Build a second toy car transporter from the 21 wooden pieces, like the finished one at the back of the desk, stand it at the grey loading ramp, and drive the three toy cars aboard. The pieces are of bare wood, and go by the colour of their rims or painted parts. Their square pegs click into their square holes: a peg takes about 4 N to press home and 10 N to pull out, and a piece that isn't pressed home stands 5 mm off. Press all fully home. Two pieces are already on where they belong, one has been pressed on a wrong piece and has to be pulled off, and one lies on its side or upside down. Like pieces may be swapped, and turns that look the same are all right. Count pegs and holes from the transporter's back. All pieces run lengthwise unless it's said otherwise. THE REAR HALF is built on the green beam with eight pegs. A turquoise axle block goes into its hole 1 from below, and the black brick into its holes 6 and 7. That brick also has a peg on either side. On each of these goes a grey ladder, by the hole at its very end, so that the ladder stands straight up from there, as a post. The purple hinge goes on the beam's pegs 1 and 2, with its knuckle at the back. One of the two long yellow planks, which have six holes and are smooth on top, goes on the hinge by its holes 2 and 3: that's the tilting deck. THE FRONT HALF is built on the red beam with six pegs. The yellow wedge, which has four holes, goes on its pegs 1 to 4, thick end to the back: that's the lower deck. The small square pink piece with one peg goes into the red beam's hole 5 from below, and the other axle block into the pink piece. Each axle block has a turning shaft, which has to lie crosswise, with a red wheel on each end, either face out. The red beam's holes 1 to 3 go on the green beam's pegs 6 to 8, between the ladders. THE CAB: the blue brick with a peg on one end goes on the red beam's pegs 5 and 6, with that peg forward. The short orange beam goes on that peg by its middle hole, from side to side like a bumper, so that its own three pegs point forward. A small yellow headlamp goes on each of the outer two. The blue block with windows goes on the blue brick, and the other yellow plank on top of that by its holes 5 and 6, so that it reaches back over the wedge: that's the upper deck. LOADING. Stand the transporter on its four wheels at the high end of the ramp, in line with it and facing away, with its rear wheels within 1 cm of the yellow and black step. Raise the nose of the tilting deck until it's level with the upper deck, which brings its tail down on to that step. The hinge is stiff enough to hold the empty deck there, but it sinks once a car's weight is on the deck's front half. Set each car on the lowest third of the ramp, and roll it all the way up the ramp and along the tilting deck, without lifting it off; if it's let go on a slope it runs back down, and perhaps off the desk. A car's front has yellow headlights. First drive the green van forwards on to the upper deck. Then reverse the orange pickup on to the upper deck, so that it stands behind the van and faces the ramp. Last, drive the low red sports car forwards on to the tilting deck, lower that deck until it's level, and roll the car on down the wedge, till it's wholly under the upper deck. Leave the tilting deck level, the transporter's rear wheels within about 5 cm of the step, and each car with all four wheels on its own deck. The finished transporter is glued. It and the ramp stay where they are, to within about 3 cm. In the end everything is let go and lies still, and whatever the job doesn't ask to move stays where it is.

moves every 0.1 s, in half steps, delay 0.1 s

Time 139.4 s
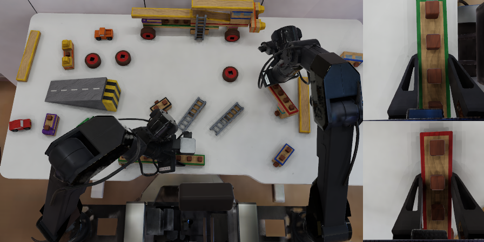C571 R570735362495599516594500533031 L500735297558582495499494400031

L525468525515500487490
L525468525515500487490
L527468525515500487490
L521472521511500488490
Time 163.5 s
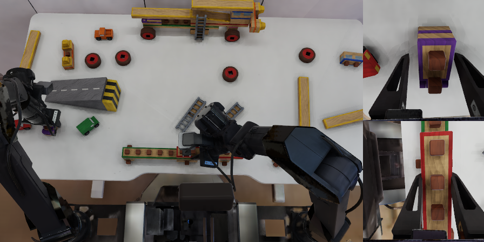C571 R505724300449586501501500600031 L395737324499600500600501491046

R502508498 L502502500498500500461
R502508498 L500500500500500500470
R502506498 L500502500500500500470
R502506498 L500502500500500500470
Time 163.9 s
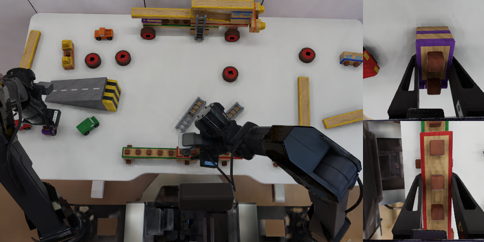C571 R505725300449586501501500600031 L395737324500600499600500491031

R502504498
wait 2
R504512498498500496490
R508524494496502494490
R510530492496502492490
R514536491494500492490
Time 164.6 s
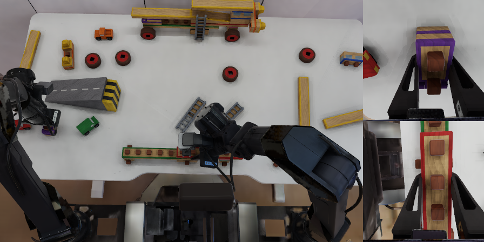C571 R505725300449586501502500600031 L395737324500600499600500491031

R514534491494500492490
R512534493496500496490
R512532493498500500490
R512530491494500500490
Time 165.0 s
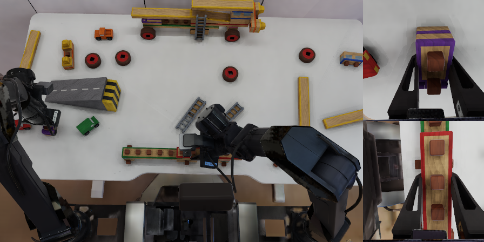C571 R505726300447585502502499600031 L395737324500600499600500491031

R514528491488500495490
R516528491489502481490
R516528491489502467490
R516528491497500472490
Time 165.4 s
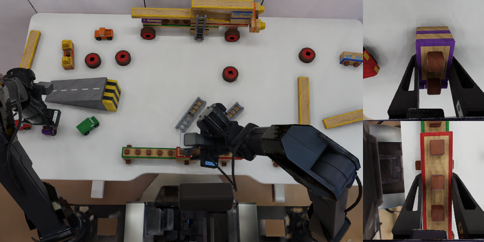C571 R505726300448585500502501600031 L395737324500600499600500491031

R516530493501500484490
R516530491498500494490
R514530491494500500490
R510520494494502500490
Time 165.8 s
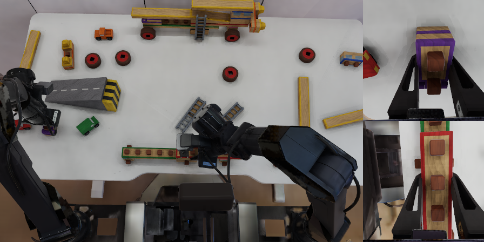C571 R505726300451587501502499600031 L395737324500600499600500491031

R506512496496500498490
R504506498498500498490
R502502500500500500490
R502506500
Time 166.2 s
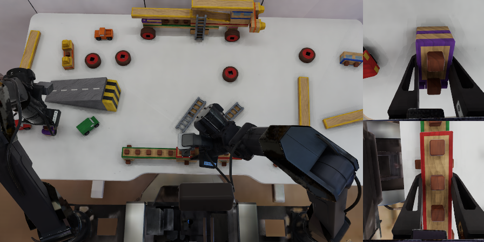C571 R505726300449586501502500600031 L395737324500600499600500491031

R504510498
R504510498
R504510498
R504510498
R504510498
R504510498
R504510498
R504510498
R504510498
R504510498
R504510498
R504510498
R508518496496500494490
R514528493494502492490
R516532491494502490490
R521538489493500488490
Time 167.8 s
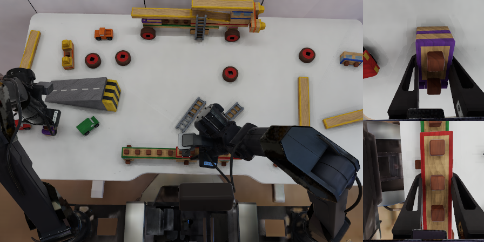C571 R505726300448586501502499600031 L395737324500600499600500491031

R518538491496500494490
R516536491500502502490
R519534489492502500490
R519530489482500493490
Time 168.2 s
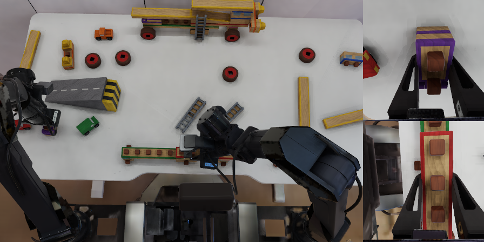C571 R505726300445583503502498600031 L395737324500600499600500491031

R521530489483500477490
R523530489490502462490
R520530491499502468490
R520532491505500480490
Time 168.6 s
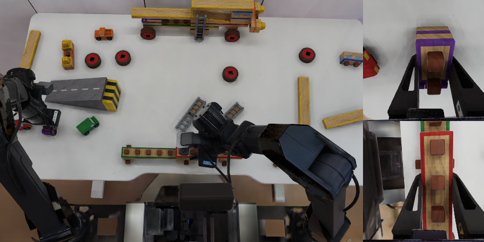C571 R505726300451587500502501600031 L395737324500600499600500491031

R520530491498500494490
R519530489492500502490
R514522493492500502490
R510512496496502498490
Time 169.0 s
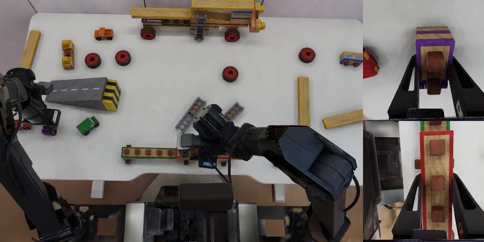C571 R505727300449586501502500600031 L395737324500600499600500491031

R506506498498500496490
R504502500498500498490
R504506500
R504508498
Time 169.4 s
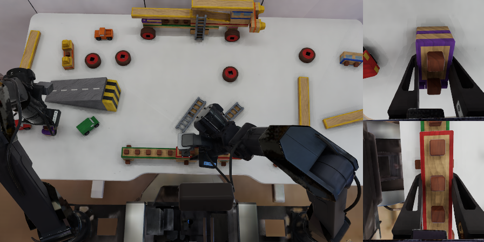C571 R505726300449586501502500600031 L395737324500600499600500491031

R504508498
R504508500
R504508498
R504508500
R504508498
R504508498
R504506498
R504506498
R504506498
R504506498
R504506498
R508516494498500494490
R514526491496500492490
R518534491494502490490
R523540489493502488490
R521538489498502496490
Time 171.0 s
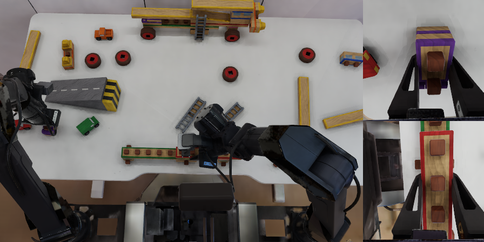C571 R505727300449586501502500600031 L395737324500600499600500491031

R519534489502500504490
R519530489492500500490
R521530489480502493490
R523528487483502473490
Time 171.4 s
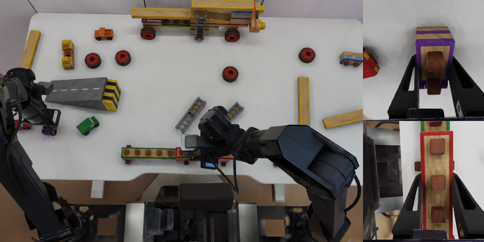C571 R504727300443582501501500600031 L395737324500600499600500491031

R525526487488502457490
R523526487500500464490
R521526487509500480490
R519526487502500496490
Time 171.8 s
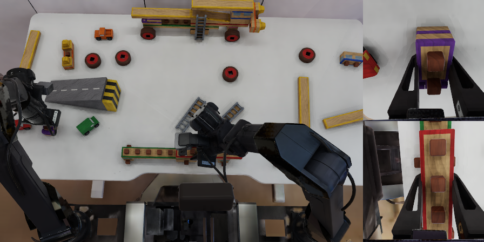C571 R505728300455589500502501600031 L395737324500600499600500491031

R519524489492502504490
R512516493492502506490
R508506496496500502490
R504500498
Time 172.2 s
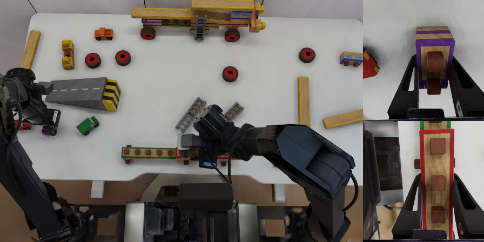C571 R505728300450586501502500600031 L395737324500600499600500491031

R500494498500500500490
R500496498
R502496498
R502496498
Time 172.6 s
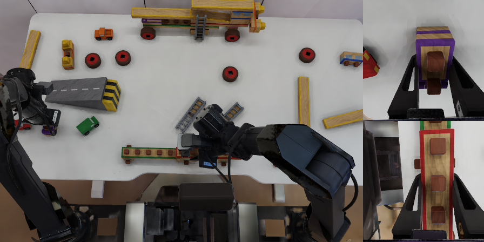C571 R505728300450586500502500600031 L395737324500600499600500491031

R502496500
R502496500
R502496498
R502496498
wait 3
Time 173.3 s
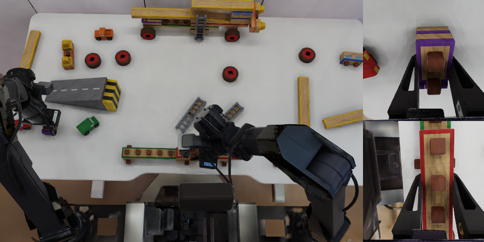C571 R505728300450586501502500600031 L395737324500600499600500491031

R500498500500500500517 L506472498500504500490
R500500500500500500517 L510444496500506500490
R500470500500500500515 L529436487500518500490
R494434506 L543438488502528500490
R490434510504500506500 L539460486500522500490
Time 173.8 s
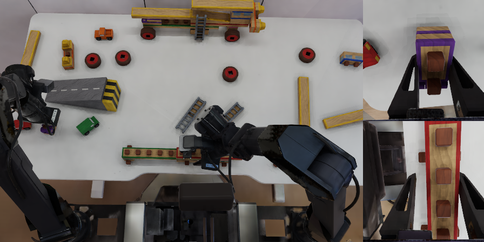C571 R507727299453588498502503600047 L398731323500600499599500483031

R513444519510500504500 L537470484500520500490
R545458520510500496500 L539474482500522500490
R561458525512502493500 L543470480500524500490
R565464529512502495500 L543472480500524500490
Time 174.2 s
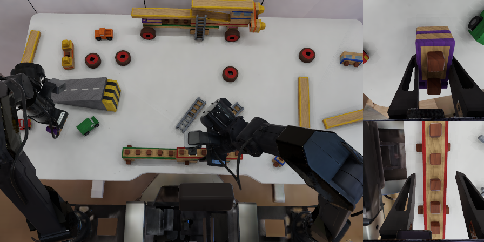C571 R512717300455589502500498600047 L405727322499600500595500469031

R569476529512502495500 L541474480498524500490
R573486529510504492500 L541474478498526500490
R549490520508502494500 L529480483500518500490
R551490520508502494495 L529480483500516500490
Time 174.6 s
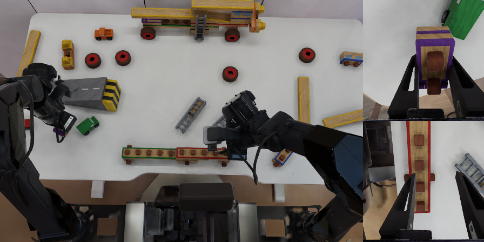C571 R525714305460591508500491600047 L412723319499600499589500454031

R561492523508500492495 L533480481500520500490
R575490527508502492500 L541478480500524500490
R551492522506502496500 L529480481500516500490
R553494520506504494500 L529482481498518500490
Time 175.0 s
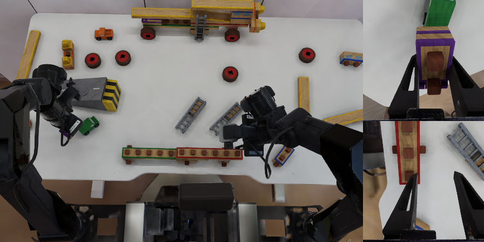C571 R537713308465593512497487599043 L418721317499600500582501443031

R561494525506500490500 L533482479498522500490
R575494527506502490500 L539480480500524500490
R551494522504502494500 L527482483500516500490
R553494522504502494500 L527484483500516500490
